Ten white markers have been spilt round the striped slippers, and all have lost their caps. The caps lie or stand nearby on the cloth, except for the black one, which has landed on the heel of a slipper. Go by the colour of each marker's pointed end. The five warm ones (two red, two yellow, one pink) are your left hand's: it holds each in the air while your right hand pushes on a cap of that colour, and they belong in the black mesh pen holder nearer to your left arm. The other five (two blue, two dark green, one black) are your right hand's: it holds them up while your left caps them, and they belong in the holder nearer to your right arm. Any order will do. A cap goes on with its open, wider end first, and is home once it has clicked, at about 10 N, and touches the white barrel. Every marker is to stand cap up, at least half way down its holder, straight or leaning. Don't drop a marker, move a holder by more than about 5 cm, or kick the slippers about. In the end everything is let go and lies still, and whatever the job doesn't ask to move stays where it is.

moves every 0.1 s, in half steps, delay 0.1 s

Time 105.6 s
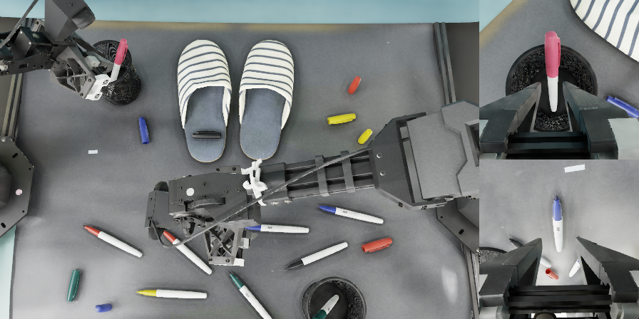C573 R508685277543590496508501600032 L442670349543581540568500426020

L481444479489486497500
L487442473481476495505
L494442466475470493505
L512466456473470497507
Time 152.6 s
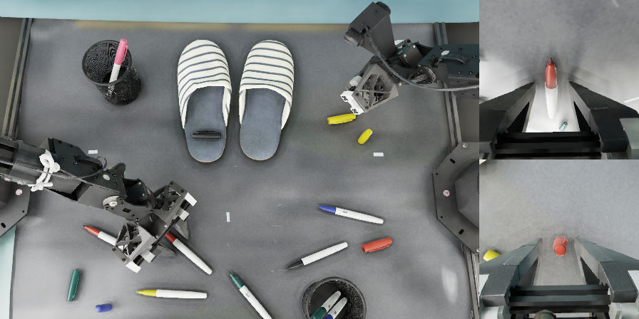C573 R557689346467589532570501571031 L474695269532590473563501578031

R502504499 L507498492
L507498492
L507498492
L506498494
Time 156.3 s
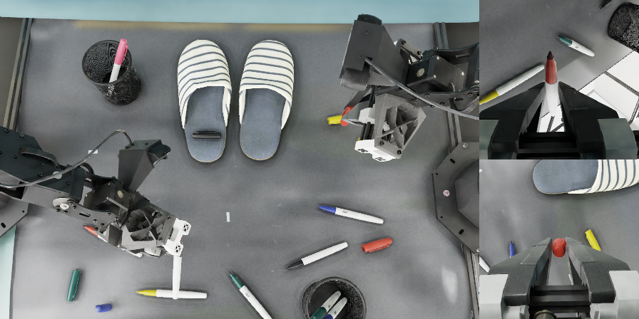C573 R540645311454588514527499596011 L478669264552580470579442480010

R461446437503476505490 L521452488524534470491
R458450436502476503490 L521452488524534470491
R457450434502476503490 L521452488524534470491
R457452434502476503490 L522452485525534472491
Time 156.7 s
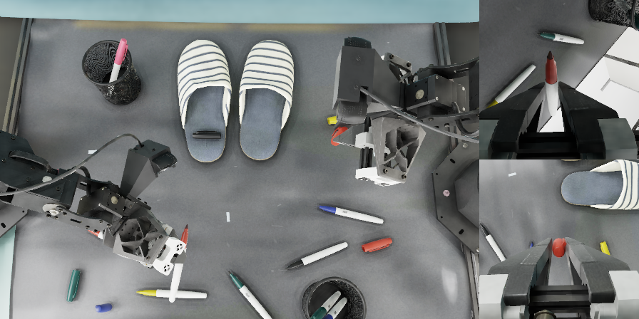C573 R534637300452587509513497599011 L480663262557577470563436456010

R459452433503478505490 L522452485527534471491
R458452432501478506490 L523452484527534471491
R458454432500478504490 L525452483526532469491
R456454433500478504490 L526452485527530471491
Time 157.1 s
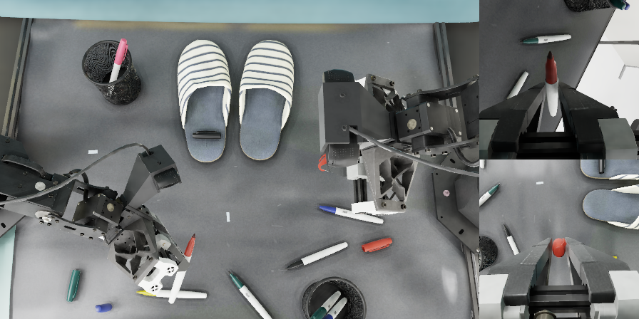C573 R527631287450587502498496600011 L482658259561573469540438433010

R456456433500480504490 L526452485529530470491
R457456430501480506490 L527452482529532470491
R457456430501480506490 L527452482528532468491
R457458430501480506490 L528452484528530468491
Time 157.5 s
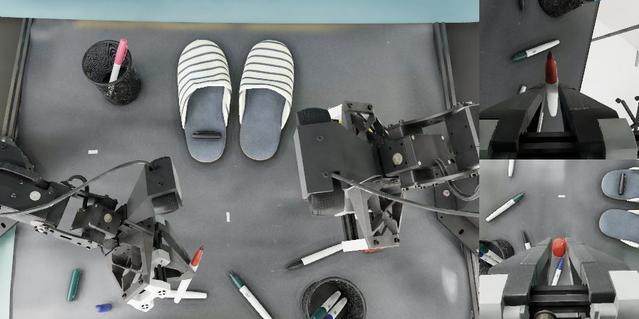C573 R521627277449586497488496599011 L485653256565570469520445419010

R457458430501482506490 L529456483529528470491
R457460430500482504490 L529458483530528471491
R456460428500484504490 L531460482530528471491
R456462428501484506490 L531464482530528471491
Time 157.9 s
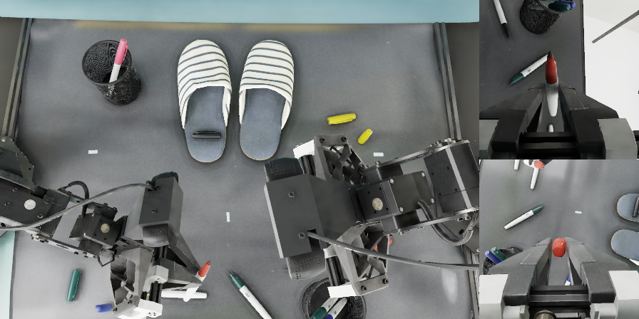C573 R514623266449586493478495597011 L489648254570565469498459409010

R455464431501486506490 L533466481530526471491
R458466436500486507490 L532468484526524473491
R469470454499490505490 L525474488520518479491
R474472462499494505490 L522476490518514483491
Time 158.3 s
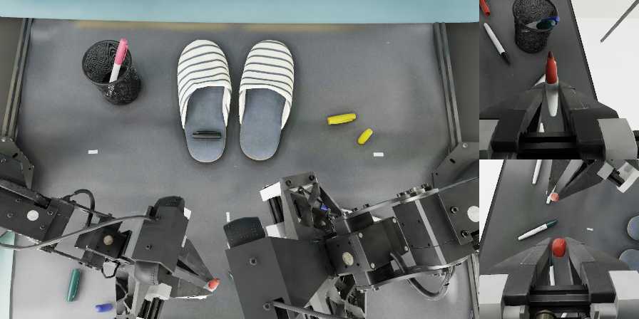C573 R506620254449586489470494595011 L493644251574560469477478405010

R474474467499494505490 L521476492515512482491
R477476465499494505490 L520478491515514482491
R481476472500494507490 L518480492513512486491
R487476477500496507490 L515480494507506489491
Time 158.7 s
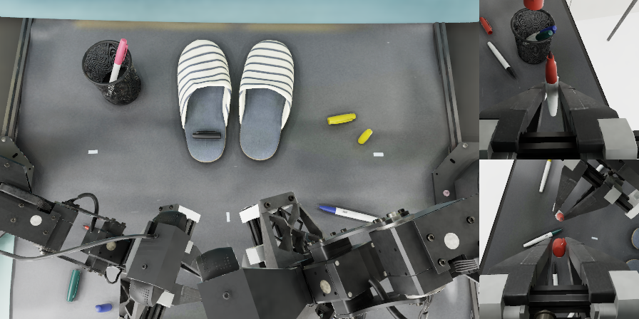C573 R502620250450586489468494595011 L495643250575558469470488405010

R488478484499496505490 L513484495506504490491
R489478485499496505490 L515482494507506489491
R487482485499498505490 L515482494507506489491
R487482485497498506490 L515482494507506489491
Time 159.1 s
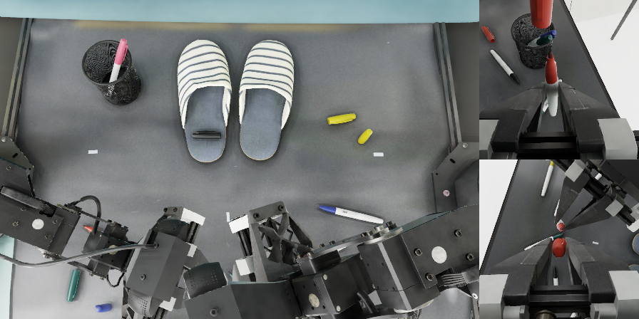C573 R500620249449586488467493594011 L496642250576557469467494406010

R487480482497496506490 L513482495507508489491
R492476486498496508490 L511482496504506491491
R496474489497498506490 L510484497500502493491
R498474492499498505490 L511484498499500494491
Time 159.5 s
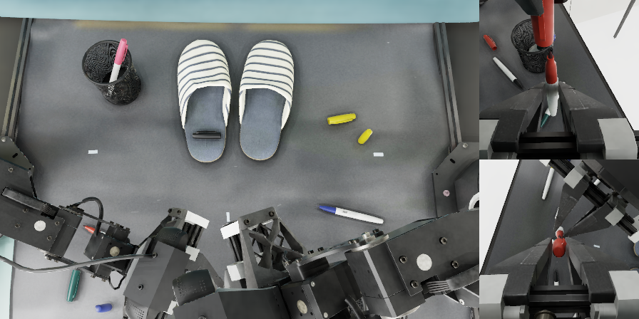C573 R498621247449585488467493594011 L497642249577556469463499407010

R499476491499498505490 L509484499499500494491
R500476493499498505490 L508484498499500494491
R499476491497498506490 L506486499
R501480495 L504492500
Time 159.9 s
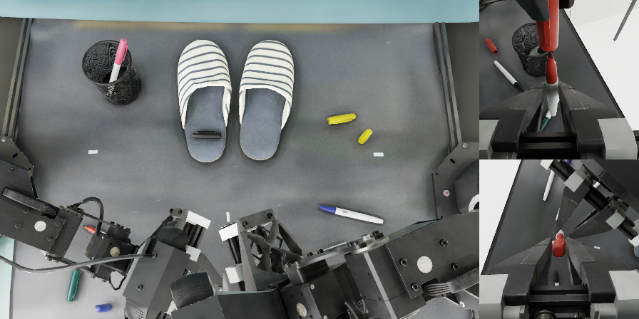C573 R498620247449585488466493594011 L497641249578554468463499407010

R502486496 L503496501
R502488499 L502496499
R500488500
R503488501
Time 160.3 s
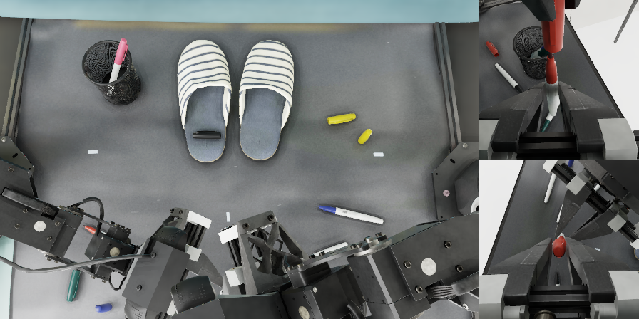C573 R498619246448585487466493594011 L498640249578554468463499407010

R503490501
R503494501
hold
hold
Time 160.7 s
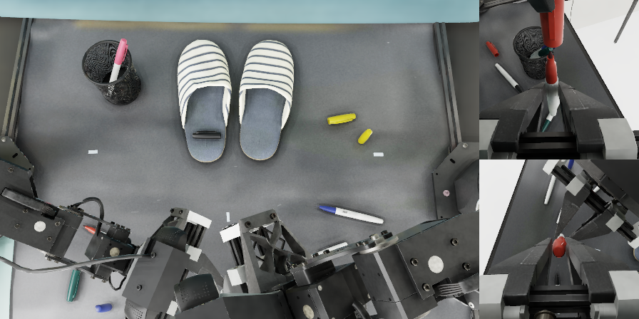C573 R498618246447584487466493594011 L498640249578554468463500407010

hold
R501500502
R500500504
R500504504
R499504505
R499508505
R498512504
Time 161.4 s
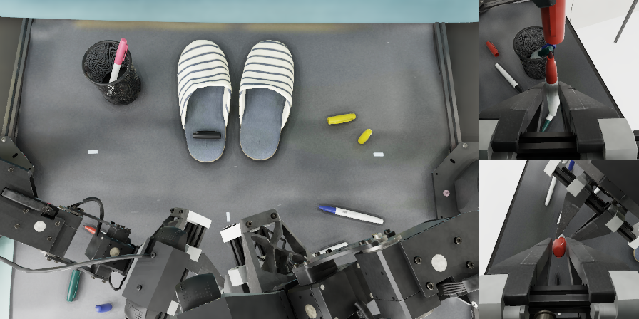C573 R498617246447584486466494594011 L498640249578554468463499407010

R500512504
R500512504
R501512506
R500512507
R500510504
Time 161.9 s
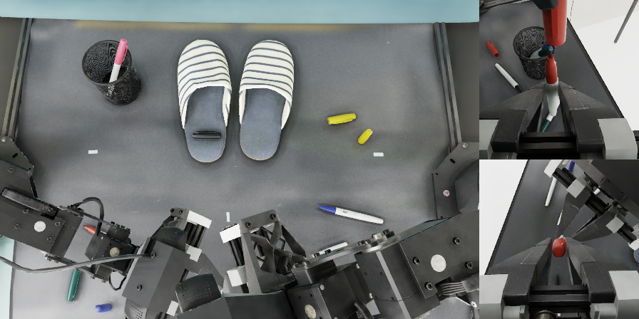C573 R498618246447583486466494594011 L498640249578554468463499407010

R500506504
R500506504
R499504503
hold
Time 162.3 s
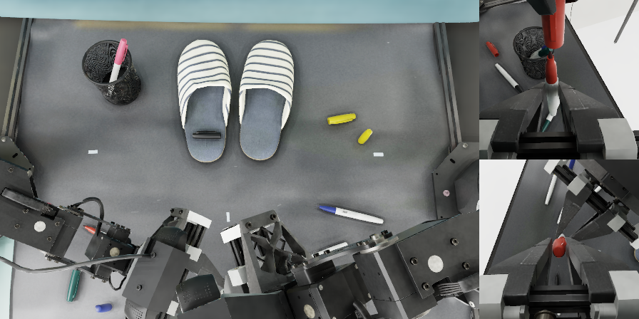C573 R498618246447584486466494594011 L498640249578554468463499407010

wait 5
R499500503
R502502503
hold
hold
R503502501
R502504499
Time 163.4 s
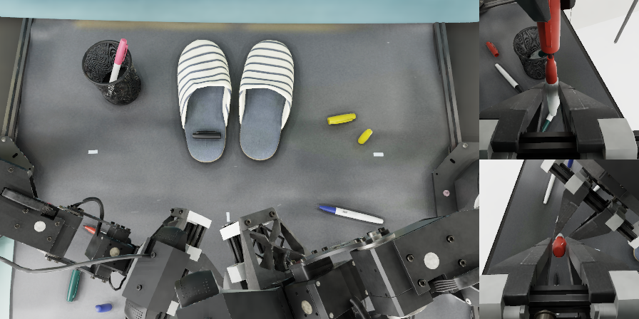C573 R498619247447584487466493594011 L498640249578554468463499407010

R500508500
R500508500
R501510502
R500510500
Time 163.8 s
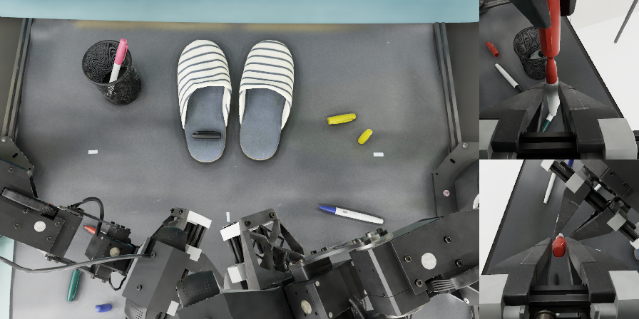C573 R498620247447584487466493594011 L498640249578554468463499407010

R498516501
R498522501
R497524502
R497528499
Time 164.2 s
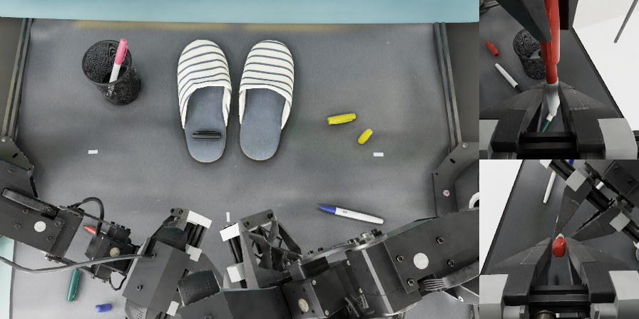C573 R497623247446583486466493594011 L498640249578554468463499407010

R496532498 L500498500
R499530498
R499528498 L500496500
R499526498 L500494500
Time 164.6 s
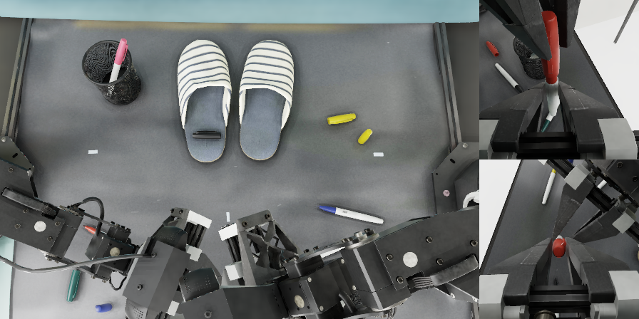C573 R497626247446583486466493594011 L498640249578554468463499407010

R499526498 L500492500
R499528498 L500488500
R499530498 L503484501
R501526497 L504484500
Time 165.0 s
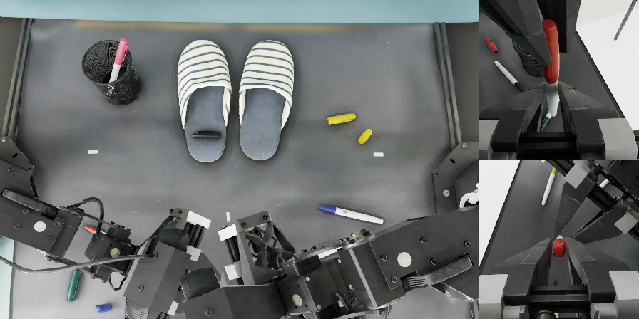C573 R496628247445583486466493594011 L497641249577555469463499407010

R503524498 L504480500
R503524498501500495490 L507480500
R503524498503500494490 L505480501
R503524498503500494490 L505480501
